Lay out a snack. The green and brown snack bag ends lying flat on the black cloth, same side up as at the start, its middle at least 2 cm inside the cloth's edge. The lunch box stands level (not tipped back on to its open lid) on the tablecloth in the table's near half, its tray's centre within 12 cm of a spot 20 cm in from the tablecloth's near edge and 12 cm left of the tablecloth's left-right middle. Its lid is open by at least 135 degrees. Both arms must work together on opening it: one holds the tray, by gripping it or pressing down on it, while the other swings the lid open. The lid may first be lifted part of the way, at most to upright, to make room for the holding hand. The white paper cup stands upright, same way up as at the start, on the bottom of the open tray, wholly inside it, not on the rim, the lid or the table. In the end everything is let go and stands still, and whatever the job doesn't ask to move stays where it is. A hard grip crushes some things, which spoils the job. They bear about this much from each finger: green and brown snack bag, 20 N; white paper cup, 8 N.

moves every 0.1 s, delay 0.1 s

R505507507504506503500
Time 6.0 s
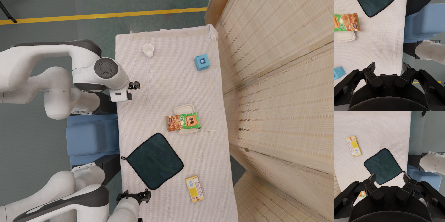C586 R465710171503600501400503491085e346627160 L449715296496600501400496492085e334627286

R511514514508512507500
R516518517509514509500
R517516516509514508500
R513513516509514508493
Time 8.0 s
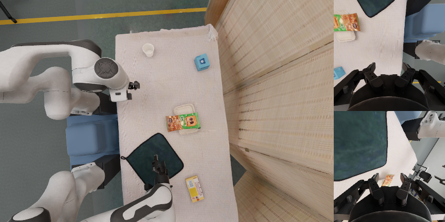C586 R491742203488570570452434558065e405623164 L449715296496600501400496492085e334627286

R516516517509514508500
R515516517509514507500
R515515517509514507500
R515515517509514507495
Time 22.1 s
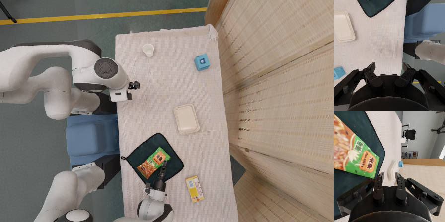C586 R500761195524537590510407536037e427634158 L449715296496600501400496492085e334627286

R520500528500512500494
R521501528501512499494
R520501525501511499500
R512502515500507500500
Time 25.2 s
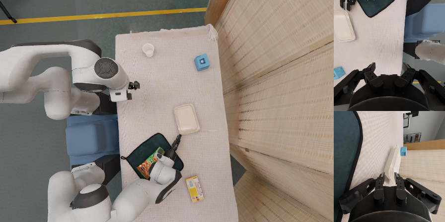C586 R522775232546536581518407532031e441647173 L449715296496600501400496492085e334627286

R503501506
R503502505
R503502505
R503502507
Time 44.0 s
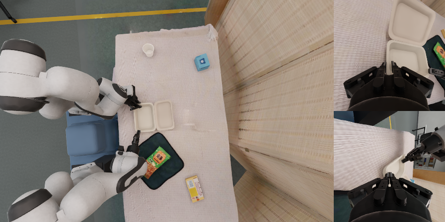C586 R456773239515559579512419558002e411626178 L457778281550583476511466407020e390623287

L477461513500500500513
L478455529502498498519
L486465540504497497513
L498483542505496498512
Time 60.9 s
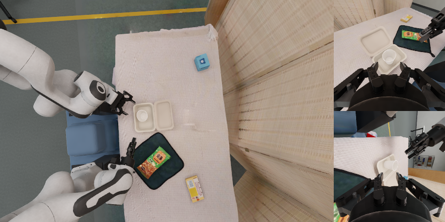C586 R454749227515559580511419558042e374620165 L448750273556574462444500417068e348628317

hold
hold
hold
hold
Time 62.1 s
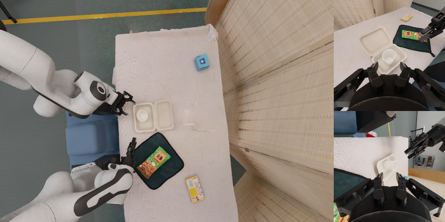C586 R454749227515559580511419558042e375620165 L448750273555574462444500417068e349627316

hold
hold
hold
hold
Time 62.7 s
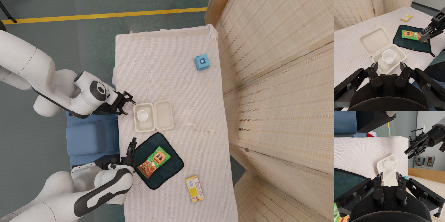C586 R454749227515559580511419558042e375620165 L448750273555574462444500417068e349627316

done
